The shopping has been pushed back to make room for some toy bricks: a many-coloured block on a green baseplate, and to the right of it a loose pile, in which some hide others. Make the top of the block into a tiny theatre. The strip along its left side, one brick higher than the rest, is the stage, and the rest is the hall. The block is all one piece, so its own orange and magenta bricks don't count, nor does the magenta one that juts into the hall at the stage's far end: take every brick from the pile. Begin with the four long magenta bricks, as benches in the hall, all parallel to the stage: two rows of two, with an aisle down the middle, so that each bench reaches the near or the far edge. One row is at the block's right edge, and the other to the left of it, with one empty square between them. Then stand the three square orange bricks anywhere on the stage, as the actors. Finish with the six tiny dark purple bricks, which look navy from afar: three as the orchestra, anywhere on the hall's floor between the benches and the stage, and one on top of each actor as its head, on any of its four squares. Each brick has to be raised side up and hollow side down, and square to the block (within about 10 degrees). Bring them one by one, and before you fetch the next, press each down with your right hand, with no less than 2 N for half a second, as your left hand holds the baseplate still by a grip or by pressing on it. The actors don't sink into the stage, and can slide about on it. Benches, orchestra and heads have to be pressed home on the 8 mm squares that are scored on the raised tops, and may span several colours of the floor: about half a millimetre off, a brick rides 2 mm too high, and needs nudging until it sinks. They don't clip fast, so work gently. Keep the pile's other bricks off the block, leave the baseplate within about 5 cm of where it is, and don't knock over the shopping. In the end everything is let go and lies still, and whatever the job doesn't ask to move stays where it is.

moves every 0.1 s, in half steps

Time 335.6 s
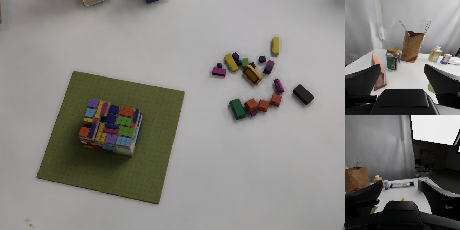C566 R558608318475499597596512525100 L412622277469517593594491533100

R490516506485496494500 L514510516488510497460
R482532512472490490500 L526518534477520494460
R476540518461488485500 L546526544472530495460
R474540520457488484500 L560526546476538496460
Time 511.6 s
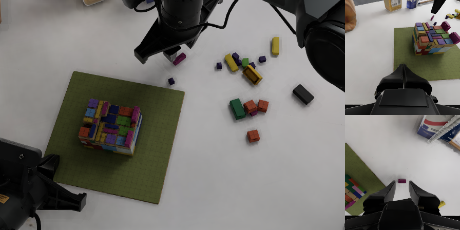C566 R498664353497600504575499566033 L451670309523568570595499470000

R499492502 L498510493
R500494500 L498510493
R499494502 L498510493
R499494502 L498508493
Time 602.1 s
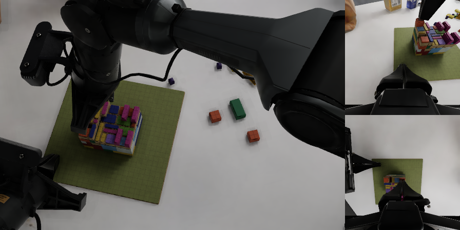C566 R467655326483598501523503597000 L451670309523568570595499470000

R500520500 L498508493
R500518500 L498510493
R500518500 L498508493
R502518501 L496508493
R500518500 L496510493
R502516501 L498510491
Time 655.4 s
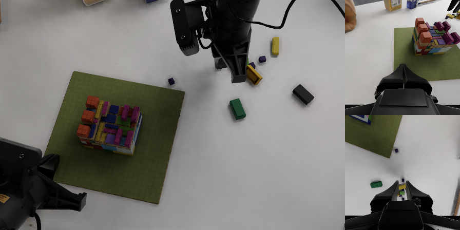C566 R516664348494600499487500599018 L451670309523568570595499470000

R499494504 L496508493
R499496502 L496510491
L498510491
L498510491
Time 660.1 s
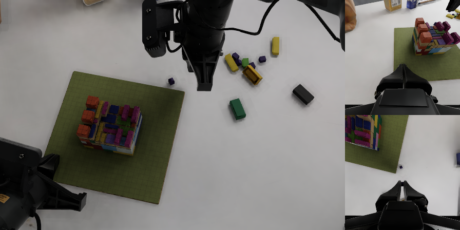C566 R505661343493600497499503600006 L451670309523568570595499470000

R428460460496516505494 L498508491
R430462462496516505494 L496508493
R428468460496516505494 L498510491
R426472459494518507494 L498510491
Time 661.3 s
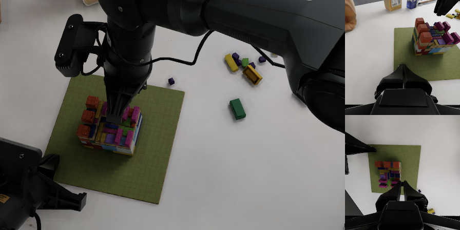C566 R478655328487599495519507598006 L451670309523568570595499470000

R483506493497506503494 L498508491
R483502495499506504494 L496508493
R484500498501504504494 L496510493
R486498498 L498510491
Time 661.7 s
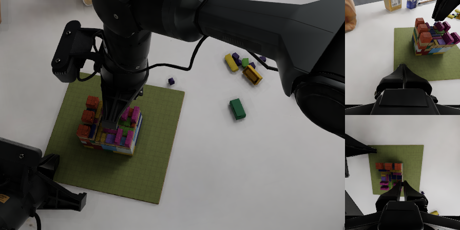C566 R477657326487599494521508597006 L451670309523568570595499470000

R488498499 L498508491
R490500497 L498508491
R492500498 L496510493
R494500498 L498510491
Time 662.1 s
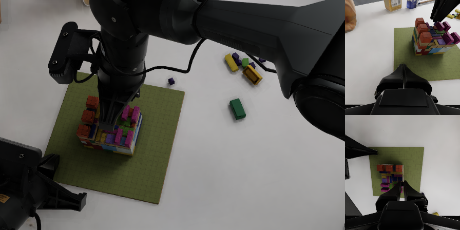C566 R476657326486599495521508598006 L451670309523568570595499470000

L498510491
L498510491
L498508493
L498508493
L496510491
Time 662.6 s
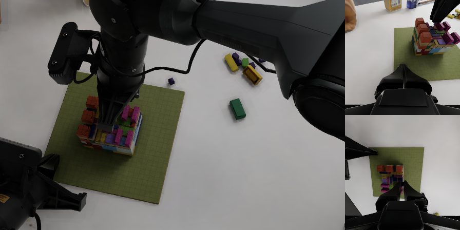C566 R476657326486599495521508597006 L451670309523568570595499470000

L496510491
L498510491
L498508491
L498508493
L496510491
L496510493
R500504500 L498508491
R498510499 L498508491
R498510499 L498510491
R498514501499502502494 L496510493
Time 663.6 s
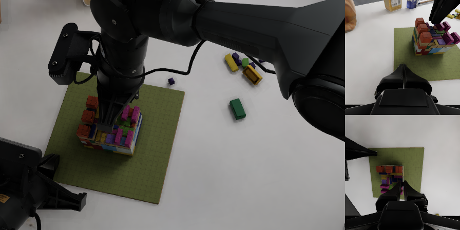C566 R476658326485599495521508597006 L451670309523568570595499470000

R498516499 L496508493
R498514499 L498508491
R498508499 L498510491
R500504500 L498510491
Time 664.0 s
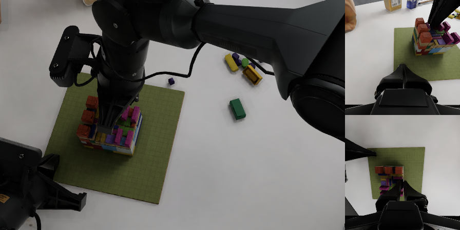C566 R475660326484599495522508597006 L451670309523568570595499470000

L498508493
L498508491
L498510491
L496510493
L496510493
L498510491
L498508491
L498508491
L496510491
L498510491
L498508491
L498508491
R500502500 L496510493
R498502501 L496510493
R496502499 L498508491
R497502497 L498508491
R497502495 L498510491
R498502493 L496510491
R495502495 L498508491
R495502496 L498508491
R495502496 L498510491
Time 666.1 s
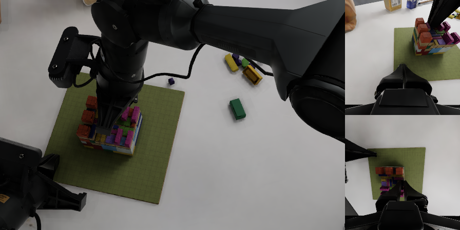C566 R475660325484599495523508597006 L451670309523568570595499470000

R495500496 L496510491
R497500497 L496510493
R497502497 L496508493
R497502497 L498508491
R497500497 L498510491
R497500497 L498510491
R497500497 L498508491
L498508491
L498510491
L496510491
L496508493
L498508493
L498510491
R500498500 L498510491
R501498502 L498510491
L498508491
L498508491
L496510493
L496510493
R501498502500502500514 L496508491
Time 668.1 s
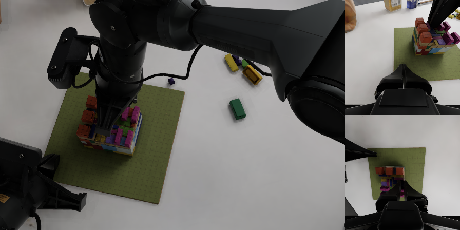C566 R475660325485599495522508597007 L451670309523568570595499470000

R501498502500500500514 L498508491
R501498502500500500511 L498510491
R505494505 L498510491
R505496505 L498508491
R505496505 L498508491
R503496505 L498510491
R503488503 L498510491
R502482501 L496508493
R502476501 L496508493
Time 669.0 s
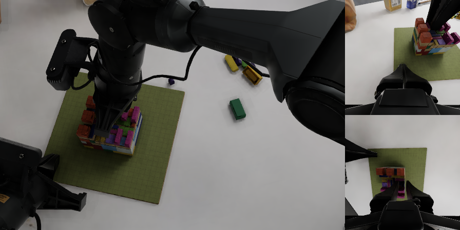C566 R474660325485599495522509597019 L451670309523568570595499470000

R502470501 L498510491
R499472502 L498510491
R501478502 L498508491
R501484502 L496510491
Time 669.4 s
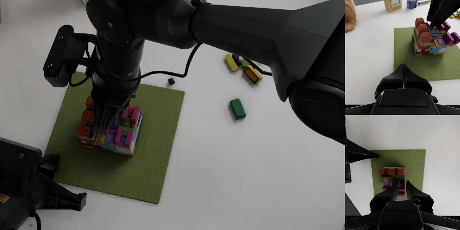C566 R474658325484599495522509597019 L451670309523568570595499470000

R504488501 L498510491
R501488502 L498508491
R501488502 L498510491
R501490502 L496510493
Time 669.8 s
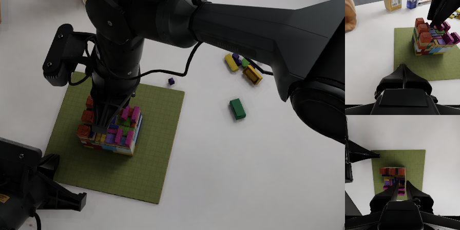C566 R474657325484599495522509597019 L451670309523568570595499470000

R502494501 L496510493
L498508491
L498508491
L498510491
L496510491
L498508491
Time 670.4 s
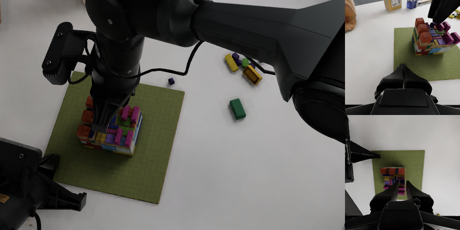C566 R474656325484599495522508597019 L451670309523568570595499470000

R504500501500500500480 L498508491
R508500502500500500480 L498510491
R507500504500500500493 L496510493
R509502505 L496508493
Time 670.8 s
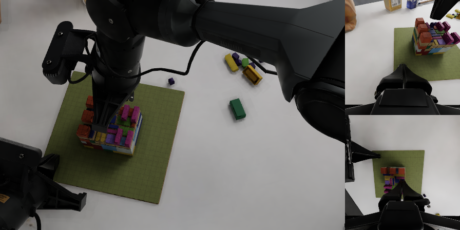C566 R474656325484599495522508597000 L451670309523568570595499470000

R509504505 L498508491
R507504504 L498510491
R506508502 L498510491
R506512502 L498508491
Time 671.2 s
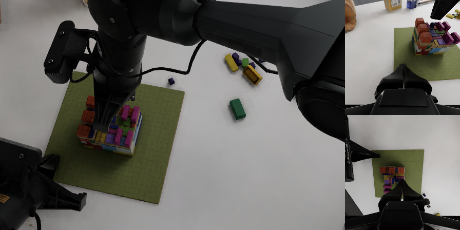C566 R475656325484599495522508597000 L451670309523568570595499470000

R506516502 L498508491
R504518501 L496510493
R501518502 L496510493
R499520504 L498508491
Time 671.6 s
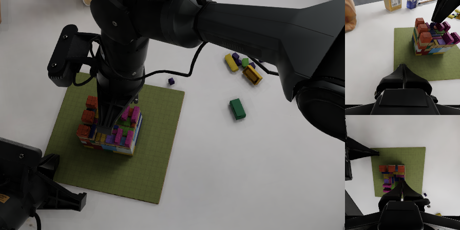C566 R476657325485599495522509597000 L451670309523568570595499470000

R498520506 L498510491
R499522504 L498510491
R499520504 L498508491
R499518504 L498508491
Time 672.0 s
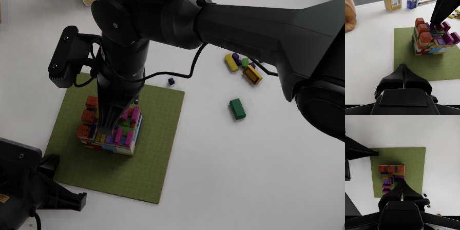C566 R475658325484599495522508597000 L451670309523568570595499470000

R499518504 L498510491
R499518504 L496510493
R499518504 L496508493
R499518504 L498508491
R501516504 L498510491
R499516504 L498510491
R499514502 L498508493
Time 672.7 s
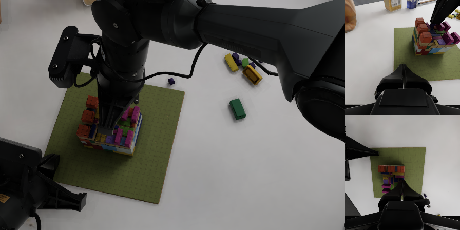C566 R475658325484599495521508597000 L451670309523568570595499470000

R499514502 L498508491
R501514502 L498510491
R499514502 L496510491
R499514502 L496508493
R501514502 L496510493
R501514502 L498510491
R501514502 L498508491
R499514502 L498508491
R501494502 L498510491
R503472503 L498510491
R503474503 L498508491
R503478503 L498508491
R507470506501488496500 L498510491
R514460508504472495500 L496510493
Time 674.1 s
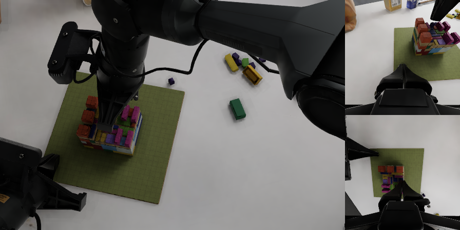C566 R476656326484599495519508598000 L451670309523568570595499470000

R526462518504462493519 L496510493
R539470525507456491519 L498508491
R551482535507456491513 L498508491
R557492541507454491500 L498510491
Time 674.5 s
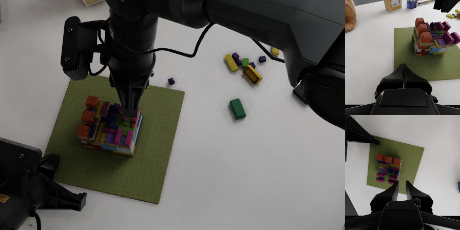C566 R481654331489599495497505600018 L451670309523568570595499470000

R558502545508454494500 L496510491
R559510543508456494500 L498508491
R544508527505470495500 L498508491
R536510520505472495500 L498510491
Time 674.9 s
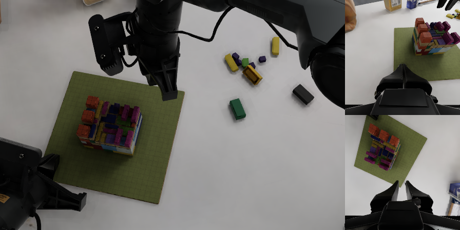C566 R490657337493600495476503597018 L451670309523568570595499470000

R528512518505474497500 L496510493
R526512520505474497500 L496508493
R520510516504480499500 L498508491
R516510511502484499500 L498510491
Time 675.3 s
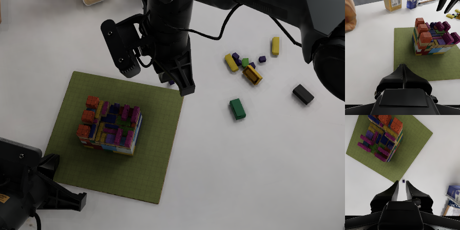C566 R494660340494600497464501593018 L451670309523568570595499470000

R511510507502488499500 L498508491
R509510507502490499500 L498508491
R509510505502490499500 L498510491
R509508505502490499500 L496510493
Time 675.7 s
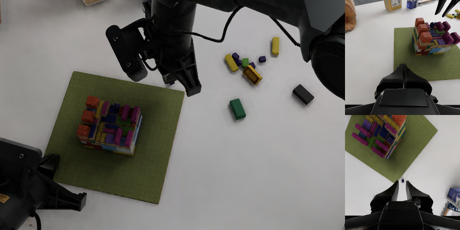C566 R495663340494600497459500591018 L451670309523568570595499470000

R509508507502492499500 L496510493
R507504504501494498500 L498508491
R505500504 L498508491
R504494501 L498510491
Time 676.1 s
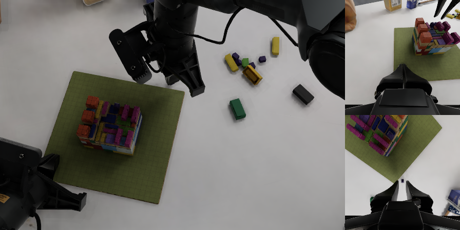C566 R495665341495600498456500590018 L451670309523568570595499470000

R504492501 L498510491
R502492501 L498510491
R502490501 L496508491
R502492501 L496508493
R500492500 L496510491
R499492502 L498510491
R498492501 L498510491
R500494500 L498508491
R500496500 L498508491
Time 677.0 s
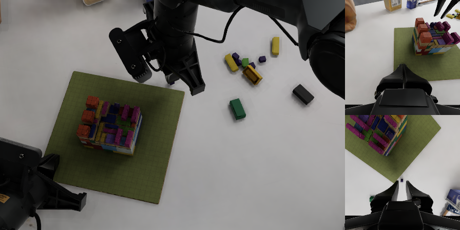C566 R495664342494600498456499590018 L451670309523568570595499470000

L498510491
L498510491
L496508493
R500510500 L496508493
R498520499 L496510491
R498524499 L498510491
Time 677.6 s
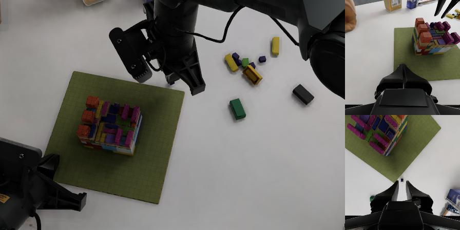C566 R496664341495600498456499590018 L451670309523568570595499470000

R499526498 L498508491
R501530496 L498508491
R501532496 L498510491
R499532496 L498510491
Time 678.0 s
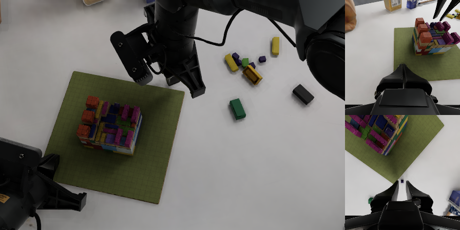C566 R496666341495600498456499590018 L451670309523568570595499470000

R499532496 L498508491
R499528496 L498508491
R499522496 L498510491
R499518496 L498510491
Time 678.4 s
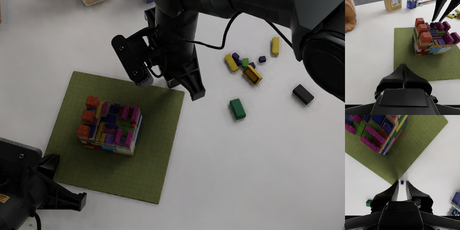C566 R496668342495600498456499590018 L451670309523568570595499470000

R499516496 L498508491
R499516496 L498508491
R499512496 L496510493
R499508496 L496510491
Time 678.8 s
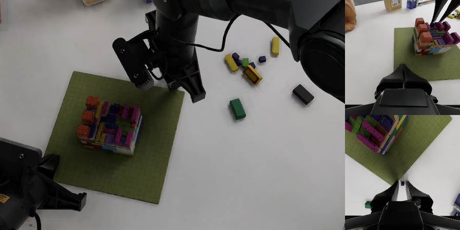C566 R496670341495600498456500590018 L451670309523568570595499470000

R499502498500500500482 L496508491
R499500498500500500482 L498508491
R498500499500500500493 L498510491
R500500500500500500494 L498510491
R500500500500500500494 L498508491
L496510493
L496510493
L498508491
L498508491
L498510491
L498510491
L498508491
L496508493
L496510493
L498510491
L498508491
L498508491
L498510491
R502484501 L498510491
R502466499 L498508493
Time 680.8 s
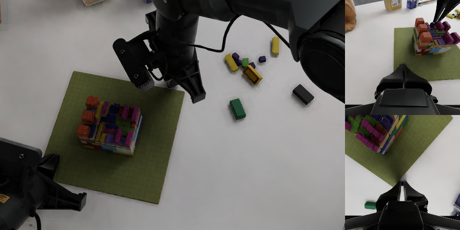C566 R496670341495600498456500590006 L451670309523568570595499470000

R492446490498514501494 L496508493
R481428480495528503494 L496510493
R463422463495542505494 L498510491
R451426445492546506494 L498508491
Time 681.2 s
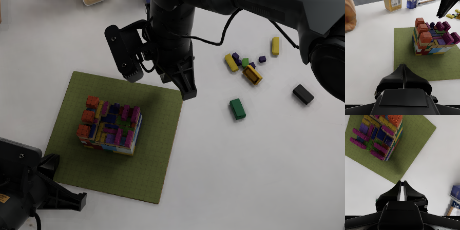C566 R493662338495600497469501595006 L451670309523568570595499470000

R441438434492544506494 L498508491
R440446432492540506494 L498510491
R448456440494534507494 L498510491
R446464440494534507494 L498508491
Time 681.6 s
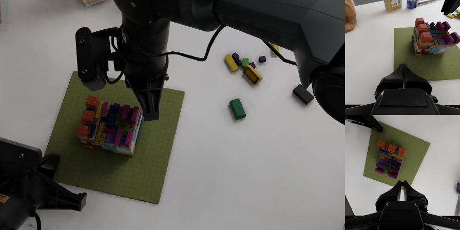C566 R484655328492600496489503599006 L451670309523568570595499470000

R444470439494536507494 L496508493
R448474446496532507494 L496510491
R453482452496532507494 L496510491
R459488460496530507494 L498508491
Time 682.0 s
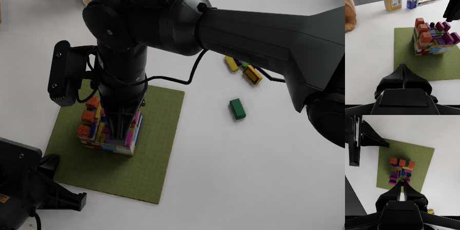C566 R478654319491599495506506600006 L451670309523568570595499470000

R464492465496530507494 L498508491
R470494475498524508494 L498510491
R476500483498518508494 L498510491
R483508487498512506494 L498508491
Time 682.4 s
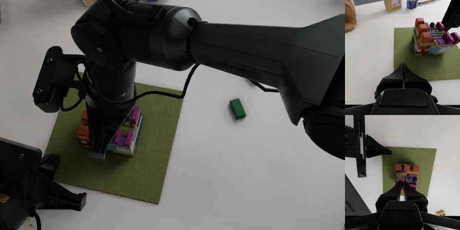C566 R474654316488599495517507598006 L451670309523568570595499470000

R486510490499510504494 L496508493
R488512491499508504494 L496510493
R490512491499508504494 L496510491
R492510492499506504494 L498508491
